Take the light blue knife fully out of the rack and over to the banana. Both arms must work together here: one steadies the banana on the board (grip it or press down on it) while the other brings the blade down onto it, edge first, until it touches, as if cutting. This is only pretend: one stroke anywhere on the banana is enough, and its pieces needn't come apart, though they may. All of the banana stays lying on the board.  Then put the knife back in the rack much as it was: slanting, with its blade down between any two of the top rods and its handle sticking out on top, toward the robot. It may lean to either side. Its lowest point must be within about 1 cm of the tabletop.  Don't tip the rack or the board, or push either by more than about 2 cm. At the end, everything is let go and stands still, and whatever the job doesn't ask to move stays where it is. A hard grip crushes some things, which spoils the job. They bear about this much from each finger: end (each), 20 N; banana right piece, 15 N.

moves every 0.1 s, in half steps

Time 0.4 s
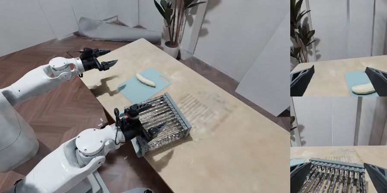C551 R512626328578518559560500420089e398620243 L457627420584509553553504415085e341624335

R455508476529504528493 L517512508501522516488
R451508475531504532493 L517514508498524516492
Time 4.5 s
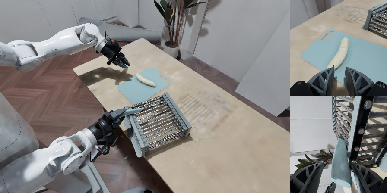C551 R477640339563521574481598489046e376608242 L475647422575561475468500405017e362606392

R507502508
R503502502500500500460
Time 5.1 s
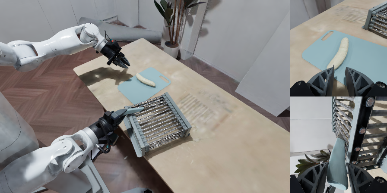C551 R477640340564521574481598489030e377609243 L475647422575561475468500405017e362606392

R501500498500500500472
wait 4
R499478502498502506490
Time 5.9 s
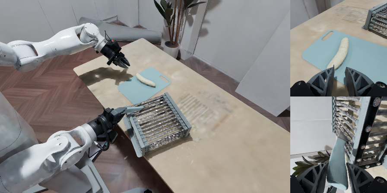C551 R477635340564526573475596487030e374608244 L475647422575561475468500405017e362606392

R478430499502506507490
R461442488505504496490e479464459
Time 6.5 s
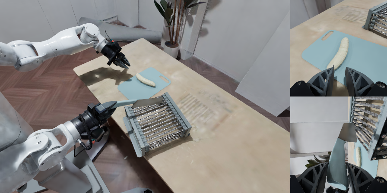C551 R469623338568511572488599496030e371600234 L476648422575562475468500405017e363606391

R483512509511496473490 L525508491500498500500
R493512510504498485490e522516491 L518506493e512504494
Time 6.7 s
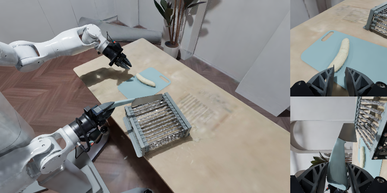C551 R467624338568504573495600499030e372600233 L477648422575562475468500405017e364606391

R500506520508498483490 L520508490500498500500
R497498518505496486490e528522494 L514506495e511502496
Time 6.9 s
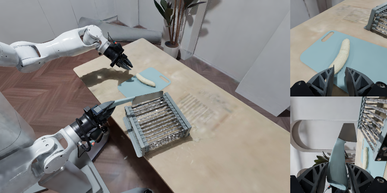C551 R467624339568498573501600501030e375603233 L479649421575562476469500405017e366607391

R497504510e528516484 L508502493e505502496
R498496503e528510476 Le501500498
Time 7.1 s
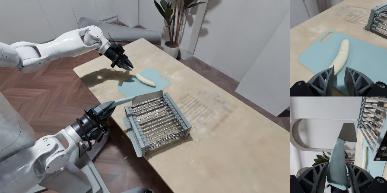C551 R467625340568498574502600501030e378605231 L480649420575562476469500405017e366607390

R512496547501494498490 L514506495499498502500
R512496547501494498490e538538516 L514506495e511502496
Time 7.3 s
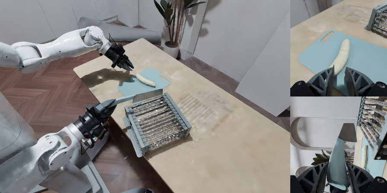C551 R468625344566498575502600501030e381608232 L481650420575562476470500405017e367607390

R520488569505494496490 L523506490500498500500
R512498550e540536520 L514504495e509502495
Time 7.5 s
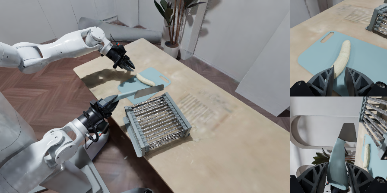C551 R470625348565498576502600501030e384611234 L482651420575562477470500404017e368607390

R506490525e536522500 L508502493e504502498
R499498504e532508482 Le500500500
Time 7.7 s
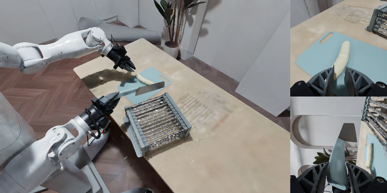C551 R471624351565496576503600502030e389614235 L483651419575562477470500405017e369608389

R502500550498496499490 L514506495500498500500
R502498550e533526526 L514506495e511502496
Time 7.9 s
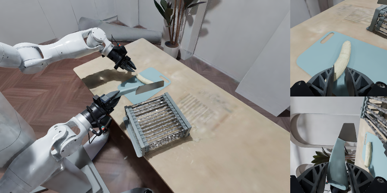C551 R471625355564497577503600501030e392615236 L484651419575562477471500404017e370608389

R502488524e533516503 L508502493e505502496
R505498549501496498490 L514506495500498500500
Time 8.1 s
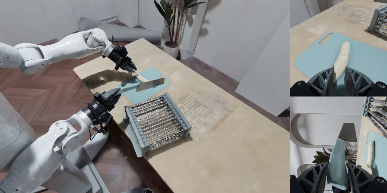C551 R471624357564497577503600502030e394617236 L485652418575562477471500404017e370608389

R503498548e534524528 L512506497e511500496
R502492527e534514508 L509502495e507500498
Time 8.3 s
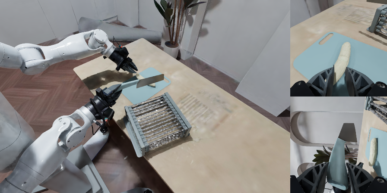C551 R472624362563496578503600502030e397619240 L486652418575562478472500404017e371608388

R500498503e533506487 Le502500501
R492500550 L514506495500498500500
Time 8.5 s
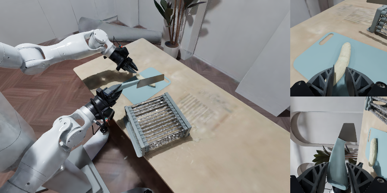C551 R472625364563497577503600502030e401620240 L487653418575562478472500404017e372608388

R493498548e526518532 L512506494e511502496
R495492526e531510509 L508502493e505502496
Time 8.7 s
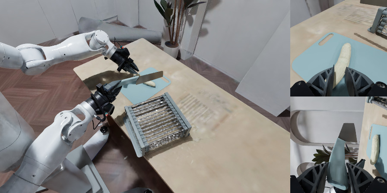C551 R471624368563496577503600502030e403622244 L488653417576562478472500404017e373608388

R495500549 L515506494499498502500
R492500550e526514535 L514506495e511500496
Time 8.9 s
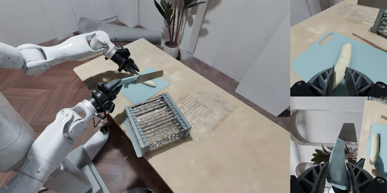C551 R471625372563497577503600502030e406623245 L489654417575562479473500404017e374608387

R495492526e530508510 L509502495e505500496
R496510545497498500490 L508510499
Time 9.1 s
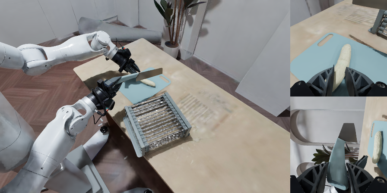C551 R471625375563497578503600502030e408624248 L490654417575562479473500404017e375608387

R493512545e522510534 L507510498e506502495
R489510567 L513514493500498500500
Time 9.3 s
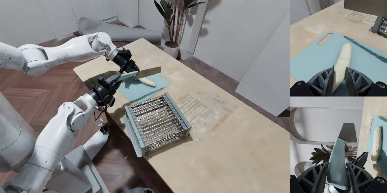C551 R470627381563498578502600501030e410625253 L491656416575562479473500404017e376608387

R496540568498500506490 L514520495
R495532546498498506490e515506539 L508514496e506502495
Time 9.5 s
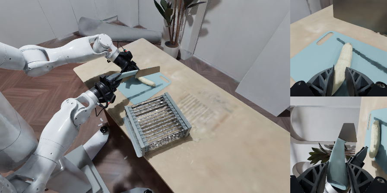C551 R469631387563500578499600500030e411626258 L492658416575562479474500403017e377608386

R500542536496500505490 L505514496
R502542530496500505490 L504514498
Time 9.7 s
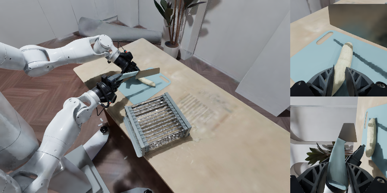C551 R469636390563503578497600499030e412626261 L492659416576562479474500403017e377608386

R499526517e513502515 L502512497e502502497
R503516510499500502490 L501508498
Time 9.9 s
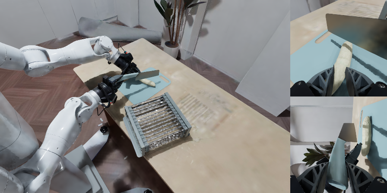C551 R470638391563504578496600498030e413626263 L492660416576562479474500403017e378608385

R501512508 L502506501
R501506506
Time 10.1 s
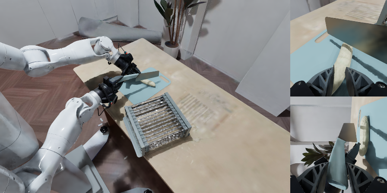C551 R470640391563505578495600497030e414626263 L492660416576562479474500403017e378608385

R500496503
R500496503
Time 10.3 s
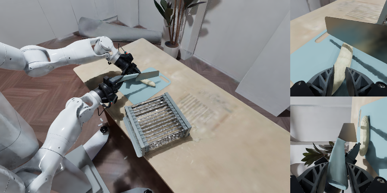C551 R470640392563505578496600497030e414626263 L492660416576562479474500403017e378608385

hold
hold
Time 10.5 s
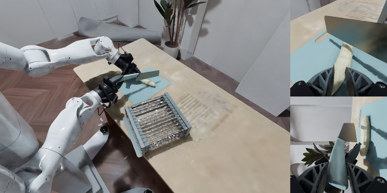C551 R470639392563505578496600498030e414626263 L493660416576562479474500403017e378608385

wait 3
L500502500
L500508500
L500514500
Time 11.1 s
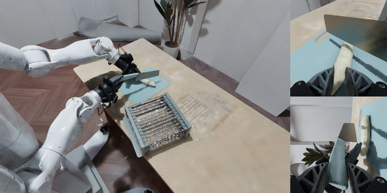C551 R470639392563504578496600498030e414626263 L493661416576562480474500403017e378608385

L498514499
L498508499
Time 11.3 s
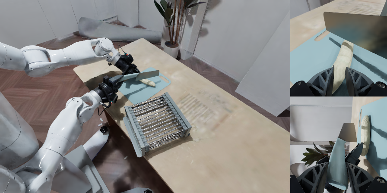C551 R470639392563504578496600498030e414626263 L493662416576562480474500403017e378608385

L498508499
L498510499
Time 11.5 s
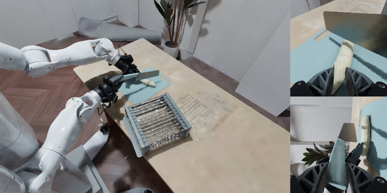C551 R470639392563504578496600498030e414626263 L493663416576562480474500403017e379609385

L498510499
L498508499
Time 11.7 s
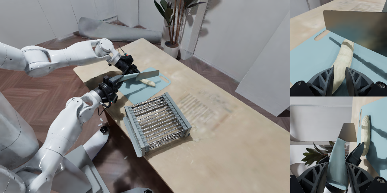C551 R470639392563504578496600498030e414626263 L493663416576562480474500403017e379609385

L498508499
L498508499
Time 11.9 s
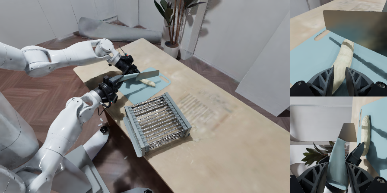C551 R470639392563504578496600498030e414626263 L493663416576562479474500403017e379608385

L498508499
L497508500
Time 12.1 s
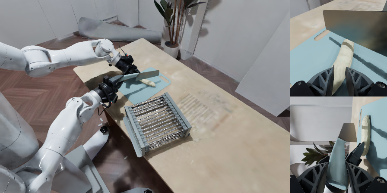C551 R470639392563504578496600498030e414626263 L493663416576562479474500403017e379608385

L496508499
L496508499
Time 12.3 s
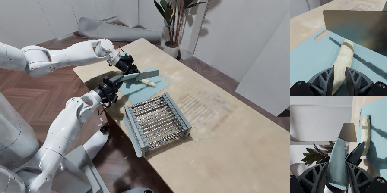C551 R470639392563504578496600498030e414626263 L493663416576562479474500403017e379608385

L496508499
L496508499
L496508499
R500506500 L496508499
R500512500 L496506499
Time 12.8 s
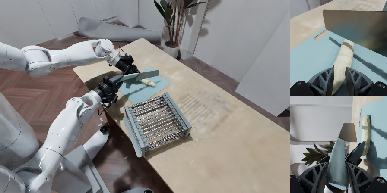C551 R470640392562504578496600498030e414626263 L493664416576562479474500403017e379608385

R501514498 L496506499
R502514497 L496506499
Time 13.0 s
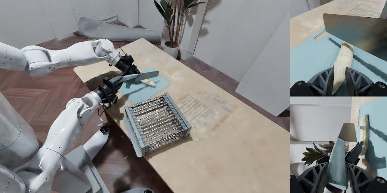C551 R469641392562504578496600498030e414626264 L493664416576562480474500403017e379608385

R504514498 L496506499
R503514500502500501490 L496506499
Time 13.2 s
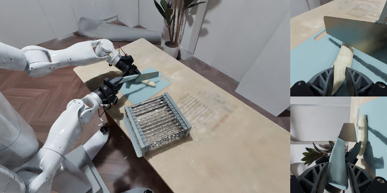C551 R469642392562504578496600498030e414626264 L493664416576562480474500403017e379608385

R503514500 L496506499
R504516498 L496506499
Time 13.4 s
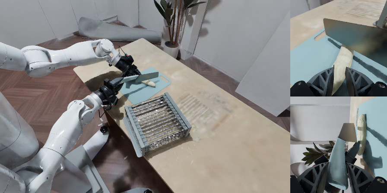C551 R469644392562504578496600499030e414626264 L493664416576562480474500403017e379608385

R502514497 L496504499
R502514497 L496504499
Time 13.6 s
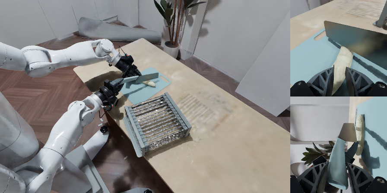C551 R469645392562503578496600499030e414626264 L493663416576562480474500403017e379608385

R503516500 L496506499
R503516500 L496506499
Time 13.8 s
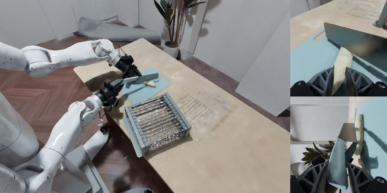C551 R469646392562503578496600499030e414626264 L493664416576562480474500403017e379608385

R504510498 L497504500
R502508497 L497504500
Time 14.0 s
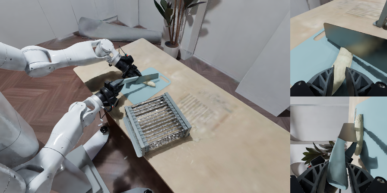C551 R470646392562503578496600499030e414626265 L493664416576562480474500403017e379608385

R502506497 L497504500
R502506497 L497504500
R502506497 L497504500
R502506497 L497504500
R502506497 L497504500
R502506497 L497502500
R500500500 L497502500
L497502500
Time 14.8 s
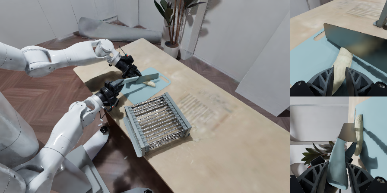C551 R470646392562503578496600499030e414626265 L493664416576562480474500403017e379608385

L497502500
L497502500
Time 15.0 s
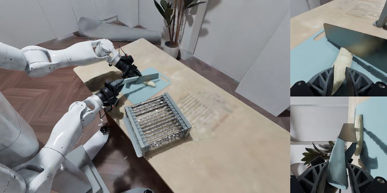C551 R470646392562504578496600499030e414626265 L493664416576562480474500403017e379608385

L497502500
R498480496502500497490 L497502500
R497460490502500494490 L497502500
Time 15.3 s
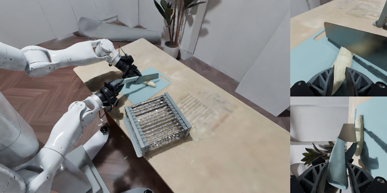C551 R470645391563503578496600499030e414626264 L493664416576562480474500403017e379608385

R497424480505500491490 L497502500
R495398474507500488490 L497502500
